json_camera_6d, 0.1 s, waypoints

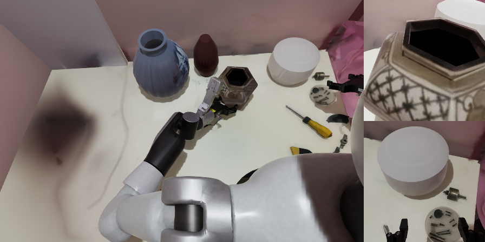R 542 -138 718, -14 -42 90, 96 -29 1, 69. L 191 -76 893, 66 -37 65, 73 50 -46, 69. Camera 844, -11 -39 -91
{"right": {"position": [0.542, -0.138, 0.718], "rotation": [-0.259, -0.861, -0.438, 0.956, -0.293, 0.010], "gripper": 0.069}, "left": {"position": [0.191, -0.076, 0.893], "rotation": [0.157, -0.780, -0.606, 0.735, 0.503, -0.456], "gripper": 0.069}}

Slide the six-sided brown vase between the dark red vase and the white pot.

{"right": {"position": [0.542, -0.137, 0.719], "rotation": [-0.258, -0.862, -0.437, 0.957, -0.291, 0.009], "gripper": 0.069}, "left": {"position": [0.197, -0.084, 0.894], "rotation": [0.148, -0.784, -0.603, 0.745, 0.489, -0.452], "gripper": 0.069}}
